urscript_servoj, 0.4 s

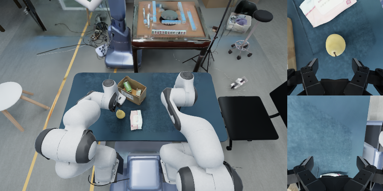R joints 1 -41 -1 -153 0 112 44, 327 -251 304, 0 1 -100, -100 -1 0, 85. L joints -11 -18 -1 -156 0 138 62, 379 177 176, 1 0 -100, -88 47 0, 66. Camera -149 -33 1235, 51 0 -86, -1 -100 0
servoj([0.0118, -0.7174, -0.0188, -2.6764, -0.0046, 1.9534, 0.7742]) # right
rq_move(0) # right
servoj([-0.1844, -0.3170, -0.0126, -2.7307, 0.0013, 2.4157, 1.0809]) # left
rq_move(58) # left

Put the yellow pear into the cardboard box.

servoj([-0.1955, -0.2216, -0.0085, -2.7369, 0.0000, 2.5112, 1.1716]) # left
rq_move(57) # left
